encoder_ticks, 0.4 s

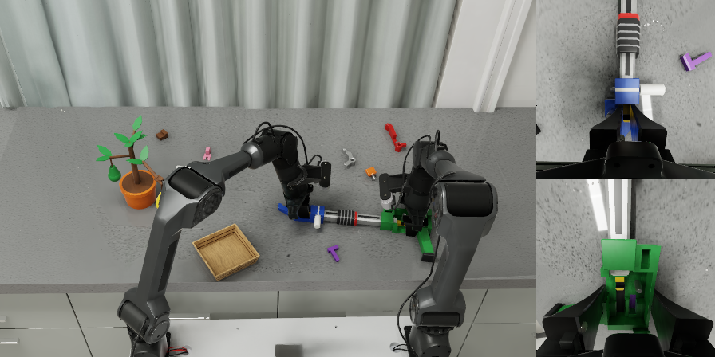R joints -4 90 -56 2 61 -83, 268 -299 19, 0 0 -100, 99 -17 0, 58. L joints -43 117 -98 -17 66 64, 298 -47 27, -4 -28 -96, -99 15 -1, 9. Camera -653 64 1065, 71 -2 -70, -2 -100 0
2003,3071,1415,2068,2738,1105,58,1553,3375,937,1860,2799,2771,9

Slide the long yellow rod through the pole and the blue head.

2003,3071,1415,2068,2738,1105,18,1550,3377,934,1861,2799,2766,0
